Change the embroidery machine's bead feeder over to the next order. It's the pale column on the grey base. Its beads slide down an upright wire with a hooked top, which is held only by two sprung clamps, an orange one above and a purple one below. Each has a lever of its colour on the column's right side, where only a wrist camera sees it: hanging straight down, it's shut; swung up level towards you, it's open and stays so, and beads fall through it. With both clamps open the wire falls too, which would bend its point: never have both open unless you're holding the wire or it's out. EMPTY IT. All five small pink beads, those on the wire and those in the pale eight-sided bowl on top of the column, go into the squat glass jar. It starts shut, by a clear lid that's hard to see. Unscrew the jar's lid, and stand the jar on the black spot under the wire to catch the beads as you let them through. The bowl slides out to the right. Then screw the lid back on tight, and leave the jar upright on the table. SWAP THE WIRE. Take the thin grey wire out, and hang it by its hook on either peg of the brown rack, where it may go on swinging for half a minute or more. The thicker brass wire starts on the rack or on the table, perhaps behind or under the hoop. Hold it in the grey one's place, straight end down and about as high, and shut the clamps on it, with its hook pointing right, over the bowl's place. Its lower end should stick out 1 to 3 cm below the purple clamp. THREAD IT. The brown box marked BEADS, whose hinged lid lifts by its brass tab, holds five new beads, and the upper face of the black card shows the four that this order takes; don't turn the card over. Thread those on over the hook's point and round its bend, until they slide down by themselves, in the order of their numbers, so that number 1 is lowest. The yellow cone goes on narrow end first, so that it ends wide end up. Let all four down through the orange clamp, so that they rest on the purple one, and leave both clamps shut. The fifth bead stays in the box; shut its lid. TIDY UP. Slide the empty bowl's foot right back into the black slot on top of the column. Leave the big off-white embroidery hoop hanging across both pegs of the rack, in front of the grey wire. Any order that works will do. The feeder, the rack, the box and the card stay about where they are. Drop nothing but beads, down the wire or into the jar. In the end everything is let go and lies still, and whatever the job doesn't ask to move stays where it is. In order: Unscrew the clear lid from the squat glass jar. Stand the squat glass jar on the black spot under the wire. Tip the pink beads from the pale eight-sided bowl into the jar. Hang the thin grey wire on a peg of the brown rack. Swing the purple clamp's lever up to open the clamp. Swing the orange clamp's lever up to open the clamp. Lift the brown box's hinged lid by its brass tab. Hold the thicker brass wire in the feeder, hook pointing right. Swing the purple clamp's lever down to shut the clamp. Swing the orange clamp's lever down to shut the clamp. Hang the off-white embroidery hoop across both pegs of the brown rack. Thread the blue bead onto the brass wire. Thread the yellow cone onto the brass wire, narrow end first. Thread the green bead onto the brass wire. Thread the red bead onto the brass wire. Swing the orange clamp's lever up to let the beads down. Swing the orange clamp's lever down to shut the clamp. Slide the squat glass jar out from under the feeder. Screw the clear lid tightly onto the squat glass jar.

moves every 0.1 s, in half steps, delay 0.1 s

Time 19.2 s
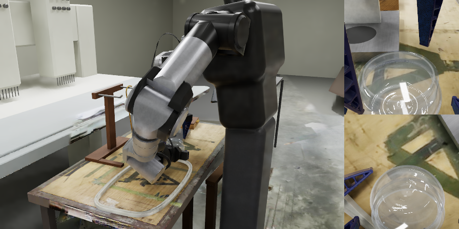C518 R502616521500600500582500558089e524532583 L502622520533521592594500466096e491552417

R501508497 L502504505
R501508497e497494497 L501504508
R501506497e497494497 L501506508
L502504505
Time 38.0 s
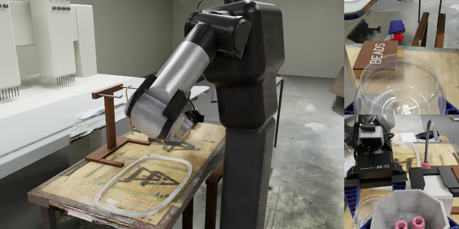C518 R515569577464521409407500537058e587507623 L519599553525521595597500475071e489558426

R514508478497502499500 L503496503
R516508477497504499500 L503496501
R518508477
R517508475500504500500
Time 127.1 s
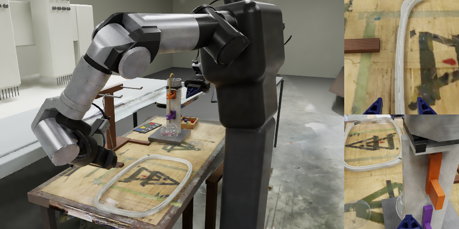C518 R515585574450531419415500552000e600516621 L454613467532558575592500460033e471518418

hold
L503506507
L505514515
L507518521
L508518518502502499500
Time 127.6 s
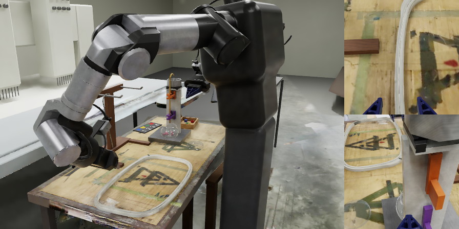C518 R515585574450531419415500552000e600516621 L455615469533558575592500460033e471519418

L507516516
L504516514
L503514512
L503512512
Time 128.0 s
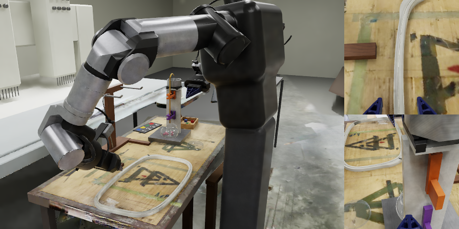C518 R515585574450531419415500552000e600516621 L456618472534557575591500459033e471522420

L502508510
L504510509
L503510507
L501510508
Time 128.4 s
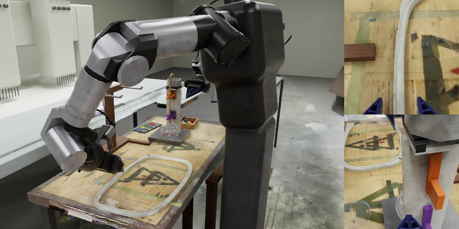C518 R515585574450531419415500552000e600516621 L457620473534557575591500459033e470523420

L499508507
L501508506
L500508504501502502500
L500508504
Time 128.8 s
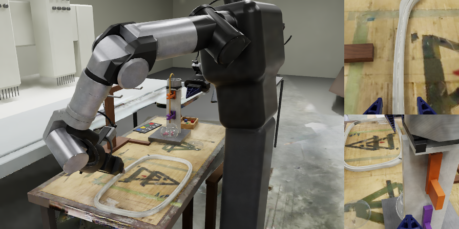C518 R515585574450531419415500552000e600516621 L457622475534557575591500459033e470524421

L500508504
L500508504
L500508504
L500508504
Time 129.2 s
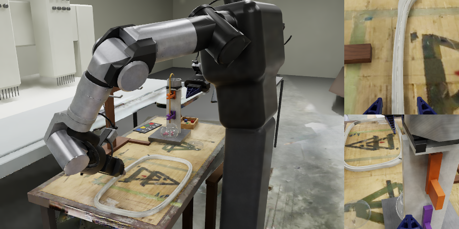C518 R515585574450531419415500552000e600516621 L458624476534557575591500458033e470526422

L500510504
L500508504
L497508503
L497504503
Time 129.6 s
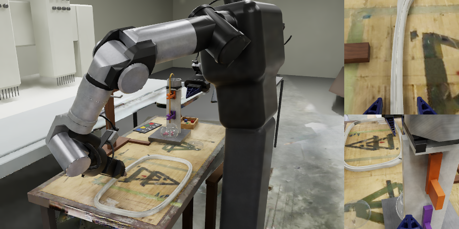C518 R515585574450531419415500552000e600516621 L458626476534557574591500458033e470527422

hold
hold
hold
L498500501500498500466
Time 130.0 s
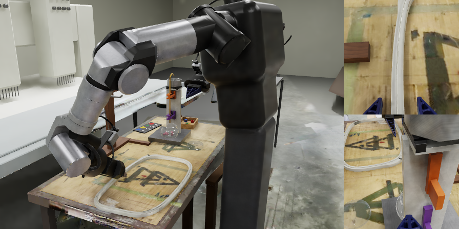C518 R515585574450531419415500552000e600516621 L458626476534557575591500458033e470528423

L498500501500498500466
L500500500500500500480
L500500500500500500491
L500500500500500500491
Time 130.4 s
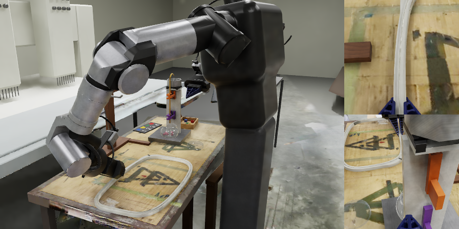C518 R515585574450531419415500552000e600516621 L458626477534557575591500459009e471528422

L500500500500500500491
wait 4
Le518512481
Le537528464
Le547540462
Le549546467
Le549550476
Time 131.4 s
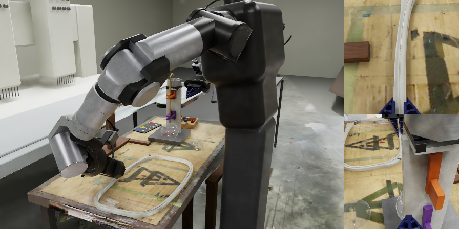C518 R515585574450531419415500552000e600516621 L458626476535558574591500458009e477534417

Le548552485
Le537544495
hold
hold
